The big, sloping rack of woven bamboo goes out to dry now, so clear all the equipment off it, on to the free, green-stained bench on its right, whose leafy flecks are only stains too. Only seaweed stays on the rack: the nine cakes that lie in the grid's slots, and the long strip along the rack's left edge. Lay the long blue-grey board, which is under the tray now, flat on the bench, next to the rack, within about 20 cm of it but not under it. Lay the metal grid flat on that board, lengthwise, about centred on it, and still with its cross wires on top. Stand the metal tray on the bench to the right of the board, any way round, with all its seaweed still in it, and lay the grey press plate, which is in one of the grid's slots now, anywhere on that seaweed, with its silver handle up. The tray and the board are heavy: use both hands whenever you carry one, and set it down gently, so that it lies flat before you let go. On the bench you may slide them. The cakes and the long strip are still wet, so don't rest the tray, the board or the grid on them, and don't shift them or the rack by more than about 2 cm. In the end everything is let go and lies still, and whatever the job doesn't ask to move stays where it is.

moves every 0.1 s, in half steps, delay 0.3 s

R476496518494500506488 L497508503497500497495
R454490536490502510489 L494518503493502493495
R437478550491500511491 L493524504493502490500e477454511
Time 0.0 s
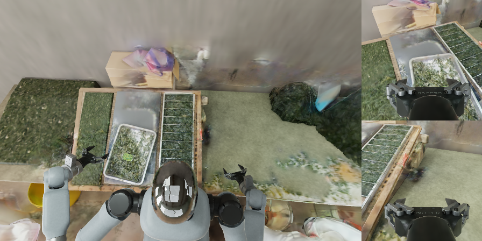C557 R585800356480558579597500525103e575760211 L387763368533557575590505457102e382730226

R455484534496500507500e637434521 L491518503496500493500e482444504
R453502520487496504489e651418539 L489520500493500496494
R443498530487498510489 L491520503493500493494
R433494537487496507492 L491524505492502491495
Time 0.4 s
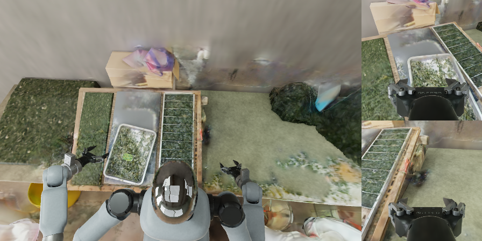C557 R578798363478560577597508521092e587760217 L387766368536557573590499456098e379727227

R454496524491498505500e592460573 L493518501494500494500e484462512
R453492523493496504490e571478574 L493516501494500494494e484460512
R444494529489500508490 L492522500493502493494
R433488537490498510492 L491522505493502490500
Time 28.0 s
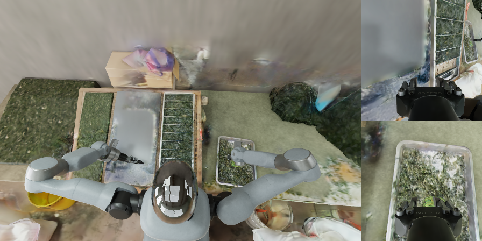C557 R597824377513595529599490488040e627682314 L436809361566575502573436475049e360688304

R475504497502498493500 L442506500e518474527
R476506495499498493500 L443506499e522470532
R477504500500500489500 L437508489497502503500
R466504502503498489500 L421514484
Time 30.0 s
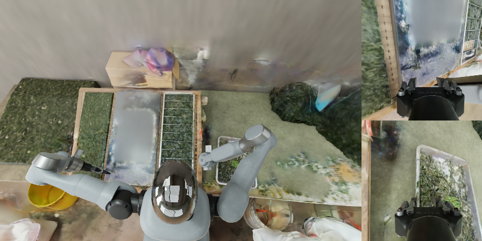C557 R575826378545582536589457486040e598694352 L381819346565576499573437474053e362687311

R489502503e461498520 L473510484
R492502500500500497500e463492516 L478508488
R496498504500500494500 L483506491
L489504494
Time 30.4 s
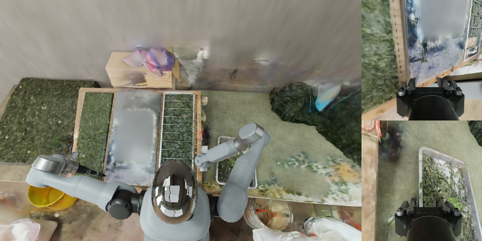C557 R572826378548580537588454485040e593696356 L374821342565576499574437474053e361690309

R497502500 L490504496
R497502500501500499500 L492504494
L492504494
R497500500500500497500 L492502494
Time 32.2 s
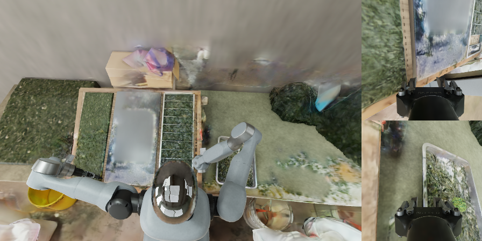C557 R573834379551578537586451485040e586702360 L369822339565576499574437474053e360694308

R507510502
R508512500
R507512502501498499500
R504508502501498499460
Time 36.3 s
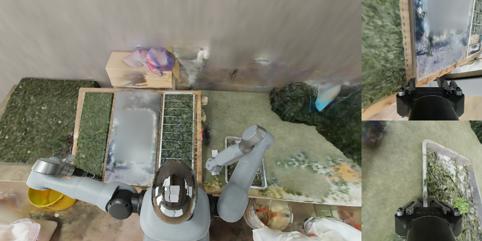C557 R592836377547579539588453489014e598697353 L369822339565576499574437474053e360694308

R586492495e548488457
R589490495502502496490e552488453
R589490495
R589490495503502494490
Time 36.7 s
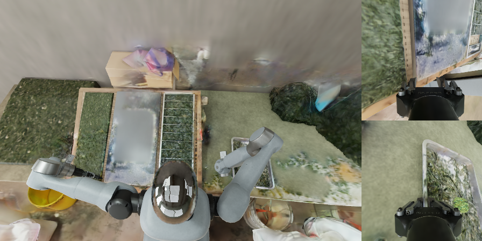C557 R605836376547579540588453490014e605694347 L369822339565576499574437474053e360694308

R588490496502502493490
R588490496502502493490
R589488498503502494490e545494446
R591488496503502494490e551496437
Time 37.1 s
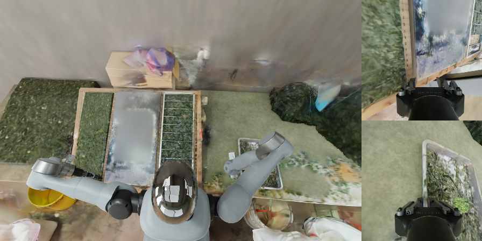C557 R618836374546579540588453492014e614692339 L369822339565576499574437474053e360694308

R589490495503502494490
R588490496
R588490496e538498441
R591488496503502494490e542504432
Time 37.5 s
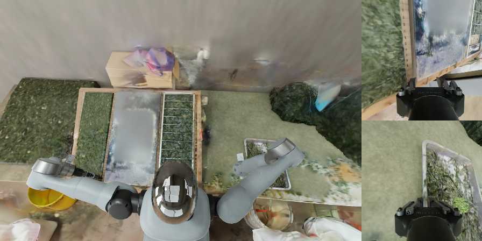C557 R631836373546579541588453493014e621690330 L369822339565576499574437474053e360694308

R589488498503504494490
R589488498503502494490
R591488499503502494490e531508437
R593488496502502493490e536514424
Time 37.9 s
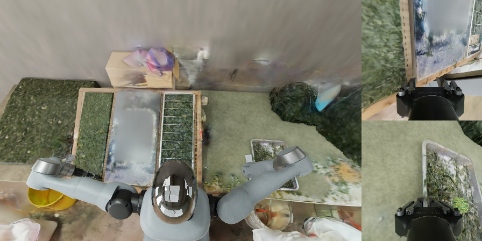C557 R644836372545579541588453494014e627691319 L369822339565576499574437474053e360694308

R592488495503504494490
R588488496
R584488498503502494490e518512449
R567488497502502493490e521518444
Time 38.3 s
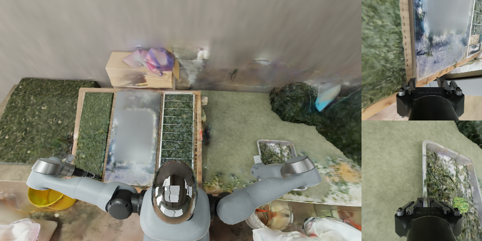C557 R658836371545579542588453495014e632692309 L369822339565576499574437474053e360694308

R555488500503504494490
R548488504
R549488502e511516462
R548488501503502494490e514520454
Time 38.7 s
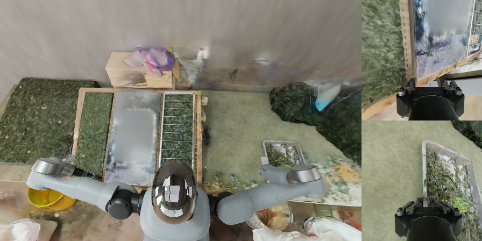C557 R668836369545579542588452496014e635694301 L369822339565576499574437474053e360694308

R540488504504504496490
R531488503
R521490505e506516472
R511494506e508522465
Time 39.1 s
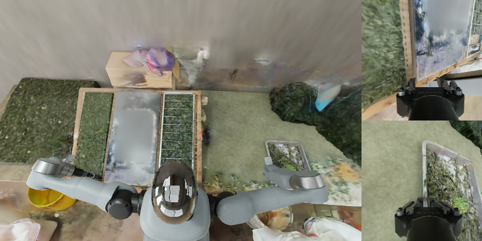C557 R674836369544579542588453496014e637697295 L369822339565576499574437474053e360694308

R510492507
R507494504
R504498504e505518479
R504498504e505522473
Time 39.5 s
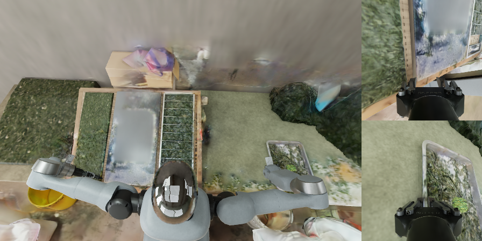C557 R675836369545579542588452495014e638700290 L369822339565576499574437474053e360694308

R504498504
R500500500500500500490
R500500500
R500488500
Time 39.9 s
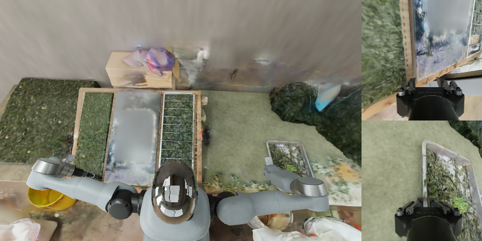C557 R675836369546578542587451496014e639701289 L369822339565576499574437474053e360694308

R500490500
R503492503
R506492506
R506492506
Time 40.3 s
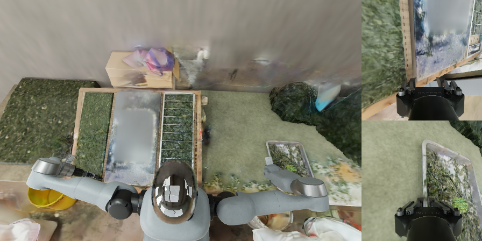C557 R674836368545579542588452496014e639700289 L369822339565576499574437474053e360694308

R506494506503502497526
R506494506503502497526
R504494504503502497523
R502502496499500499508
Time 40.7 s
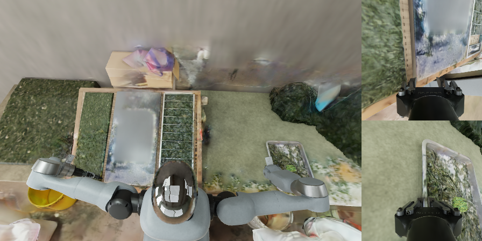C557 R674836368545579541588452496015e639700288 L369822339565576499574437474053e360694308

R500502494
R500502494
hold
hold
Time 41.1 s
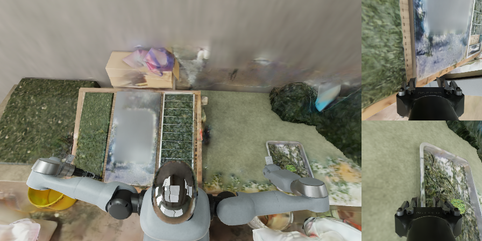C557 R675835369546578542587451495038e639700288 L369822339565576499574437474053e360694308

R483472508
R467444518
R446442524
R436458517
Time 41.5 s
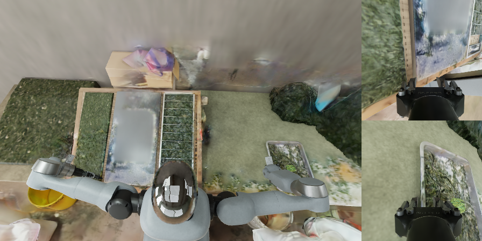C557 R674834369546578542587451495038e638699288 L369822339565576499574437474053e360694308

R426472507
R450482506
R449488505
R441490502
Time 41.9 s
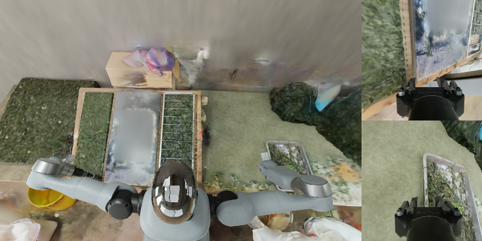C557 R664825372547578542587451495038e637693288 L369822339565576499574437474053e360694308

R419492503e500504508
R441496502e501506504
R441496502
R435492501
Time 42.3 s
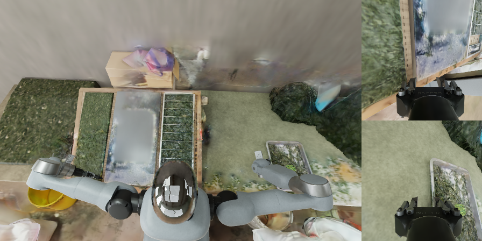C557 R653822373547578542587450495038e637692289 L369822339565576499574437474053e360694308

R419494500
R441496499e504522502
R442494503e501518510
R435494501
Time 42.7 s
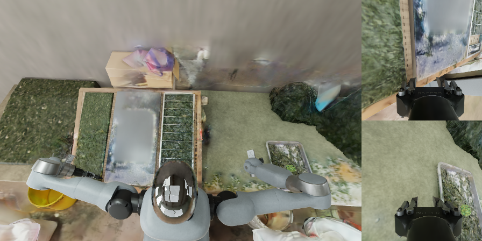C557 R641820374547578542587450495038e637694291 L369822339565576499574437474053e360694308

R421494501
R441494502
R442494503
R435492501
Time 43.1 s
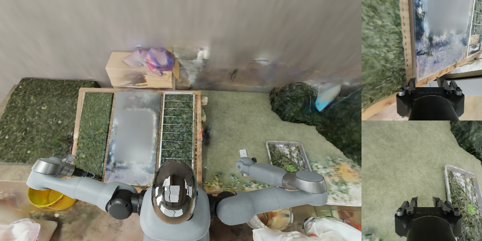C557 R629819374547578542587451495038e637696295 L369822339565576499574437474053e360694308

R421492504e485506556
R443496502e489510538
R442496500
R436492500
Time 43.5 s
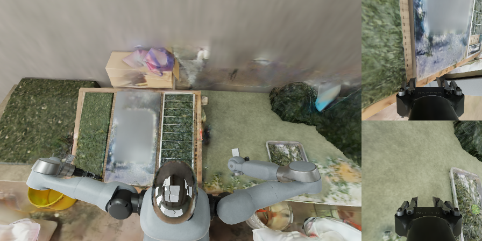C557 R617817374547578542587451495038e634695306 L369822339565576499574437474053e360694308

R421490504
R443494502
R442496500500498503500
R435494499
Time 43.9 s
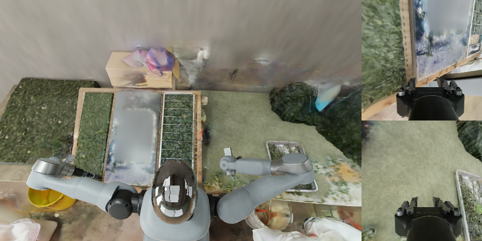C557 R605816375547578542587451495038e630696316 L369822339565576499574437474053e360694308

R421492501497498503500
R443494502
R443494502
R436494497498500504500e445482561
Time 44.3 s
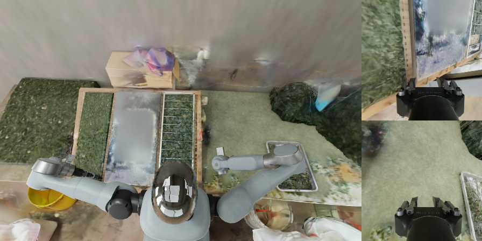C557 R592814374546579541588452495038e624697327 L369822339565576499574437474053e360694308

R421492498497496506500e434474566
R448490503
R446492502499498501500
R436496494496500504500e444482545
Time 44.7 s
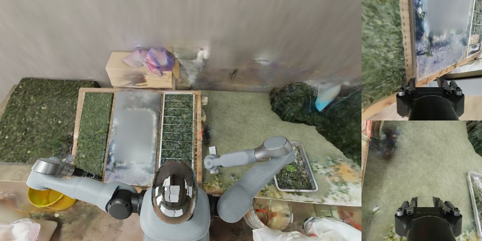C557 R580813374544581540589454496038e616696337 L369822339565576499574437474053e360694308

R422492500497498506500e431476549
R446490505
R446494502500498506506
R439496494496500507506e450482526
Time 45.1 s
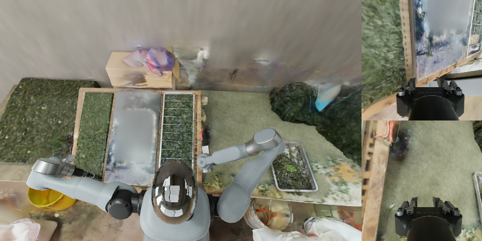C557 R567812373541583538590456498038e606693346 L369822339565576499574437474053e360694308

R425494494494498508505e440478530
R446490505
R448494500498498507500
R437498492494498508500
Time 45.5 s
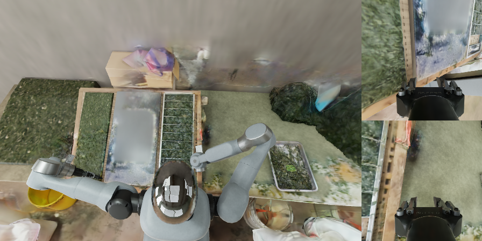C557 R555812371537585536592460500043e597691352 L369822339565576499574437474053e360694308

R424498490494498511500
R445498495496498507500
R446498493494498508507
R435498487493498513507
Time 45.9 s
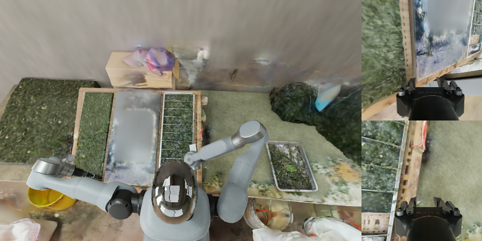C557 R543810371532588535594465502044e590690356 L369822339565576499574437474053e360694308

R425498486491498514505
R448500489493498510500
R446500490494498511505e503538506
R437502483491498514505e504550507
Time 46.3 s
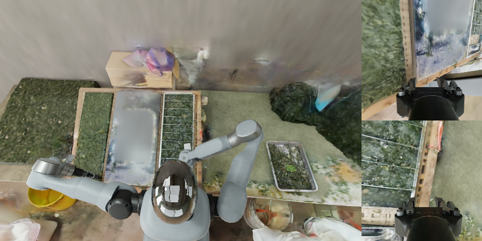C557 R531810368525592531596472505049e586692358 L369822339565576499574437474053e360694308

R425504480488498517500
R448502486491498511500
R448502486491498511500
R437504480491498514500e497552506
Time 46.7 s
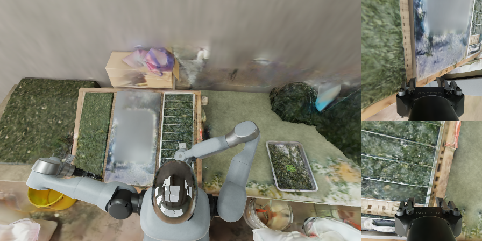C557 R519810365516595526598481508054e585699360 L369822339565576499574437474053e360694308

R427506479490498515500e497566506
R448506481490498513500
R449506482490498513506
R438508479490498515506
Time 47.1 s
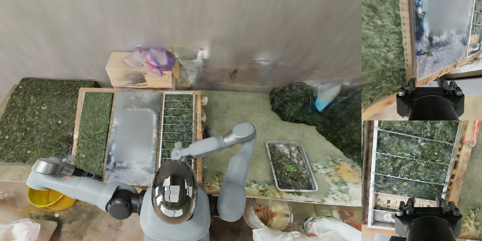C557 R507811362507598520599491511054e584705361 L369822339565576499574437474053e360694308

R428510474488498517500e493566501
R451508481491498511500e500564497
R450510476490498515500
R440510475488498517500
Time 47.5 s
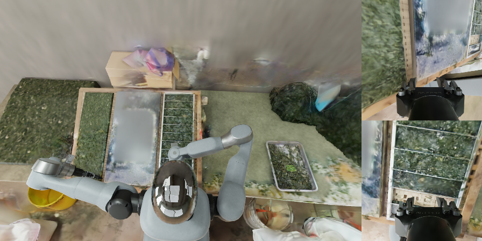C557 R495812358497599513599501513059e583713362 L369822339565576499574437474053e360694308

R434514472487498518500
R452510479490498513500e495564491
R454512478490498513500e497576486
R440516469488498517500
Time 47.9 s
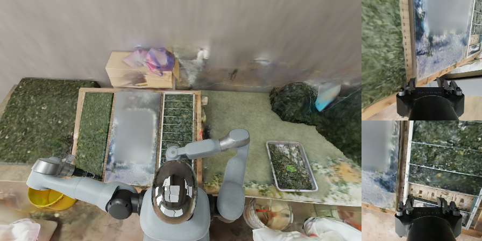C557 R483814353486599506598513514059e582723361 L369822339565576499574437474053e360694308

R437518469487498518500
R452514476491496514500e492558483
R462512484491498511500e496564479
R462512478491500511500
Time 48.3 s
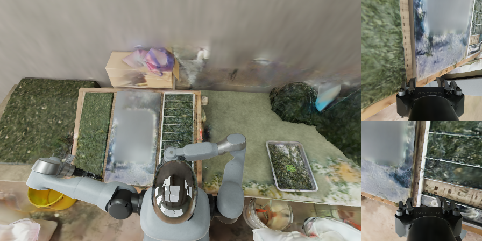C557 R472817348475597498596525514059e580735359 L369822339565576499574437474053e360694308

R468510484493500510500
R473508484494498508500
R479506490496498507500e496540482
R483506491496498504500e495544480
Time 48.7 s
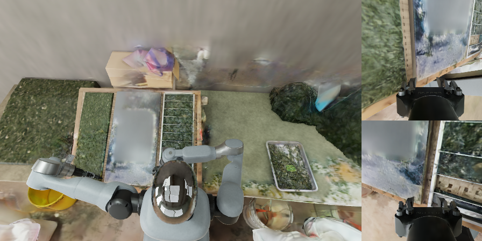C557 R464819344467594493593534514059e578745356 L369822339565576499574437474053e360694308

R485506490496500504500
R487504495
R489504494497500503500
R487504493496500504500e497522489
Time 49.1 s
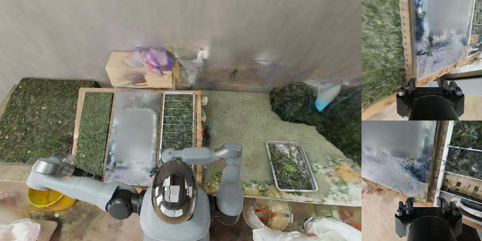C557 R460820342463592489591538514059e578751353 L369822339565576499574437474053e360694308

R489504494e497526486
R493502496
R496500498
hold
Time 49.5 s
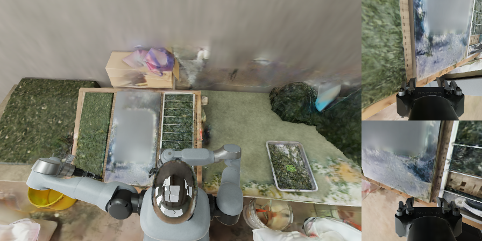C557 R457821341461591488590541513059e577754352 L369822339565576499574437474053e360694308

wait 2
R494518494496498507500 L507518504499504496500
R486532488491496511500 L514536506496506490500
R492544491491498508500 L514538512499502490500
R493542498491498505500e503540469 L505530517500498494500
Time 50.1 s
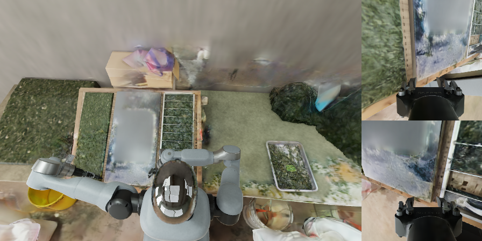C557 R456821340460590487590542514059e577756351 L369823339565576498573437474053e359696306

R497534500493500504500e502540470 L505520520500498494500
R497528503494502503500 L505520509497504494500e525498607
R496520501 L501526499494506497500e521512580
R497518503497500503500 L500520494
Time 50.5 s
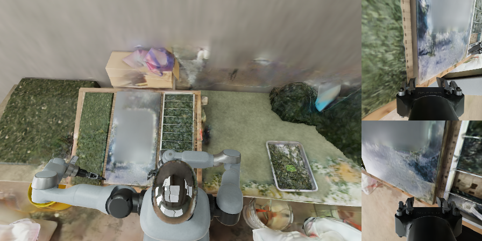C557 R454828338455587481587548514059e578761347 L373829340570572496569432474053e356710299

R496510498e500514489 L500510500
R497506497e499512490 L504502504
L503500503
R497500500 L504500502e504498510
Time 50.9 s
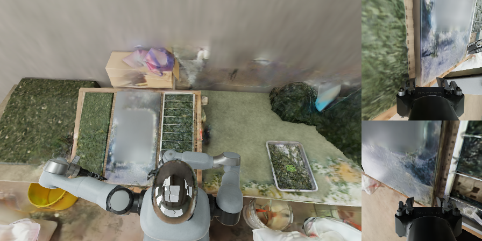C557 R453832339453586479586550513059e578764344 L374833340571570493566430474053e360710313

R496498498 L503500500e504498510
R494498500 L504500502
R493496498 L506498503
R493496498 L506498500
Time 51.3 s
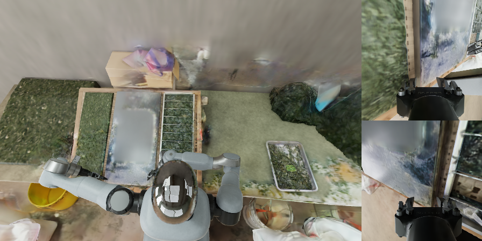C557 R453833339453586479586550512060e578766343 L374833341571570494567430474053e360710313

R490494498 L507498502
R490494498 L508498500
R487492498 L508498500
R487490498 L511496500
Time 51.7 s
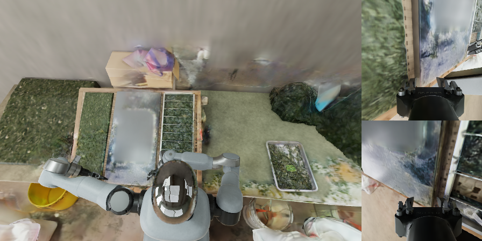C557 R453833339454586479586549512061e577766344 L374833341571571493567430474054e360709313

R486490497e492510494 L513496499
R483488497e492510494 L514496500
R483488497 L516496499
R483486497 L517494500
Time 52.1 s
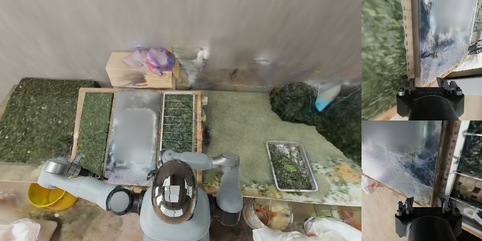C557 R452833339454586479587549512062e576766344 L375833341570571493568431474054e359708312

R480486497 L518494499
R479484495 L520494498
R477482497 L521494499
R476482495 L523492498500500494500
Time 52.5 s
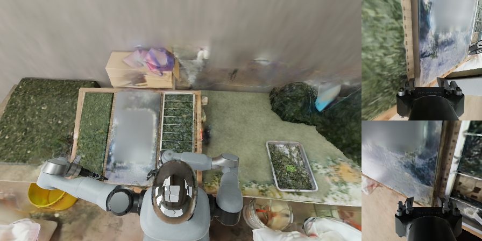C557 R452833339455587479587548512062e576767343 L375833341569572494568432474055e359708311

R476482495500500506500 L523492498500500494500
R477482497500500506500 L521492499499500493500
R477482497498500507500 L521492499499502493500e503500511
R479482495498500507500 L521492499499502493500
